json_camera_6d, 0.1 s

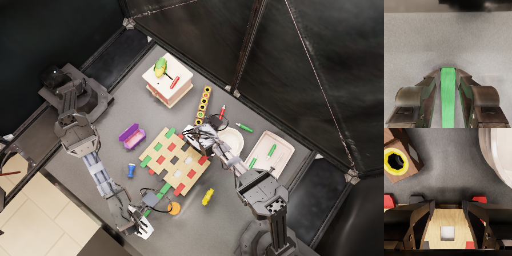R 23 85 1113, -5 35 94, 78 59 -18, 37. L -203 353 1033, 1 29 96, -78 -60 19, 22. Camera 1107, -1 -29 -96
{"right": {"position": [0.023, 0.085, 1.113], "rotation": [0.620, -0.723, 0.304, 0.783, 0.595, -0.182], "gripper": 0.037}, "left": {"position": [-0.203, 0.353, 1.033], "rotation": [-0.625, 0.748, -0.224, -0.780, -0.596, 0.189], "gripper": 0.022}}

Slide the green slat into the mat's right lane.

{"right": {"position": [0.023, 0.085, 1.113], "rotation": [0.621, -0.723, 0.304, 0.782, 0.596, -0.182], "gripper": 0.037}, "left": {"position": [-0.189, 0.337, 1.039], "rotation": [-0.624, 0.749, -0.223, -0.782, -0.594, 0.191], "gripper": 0.000}}
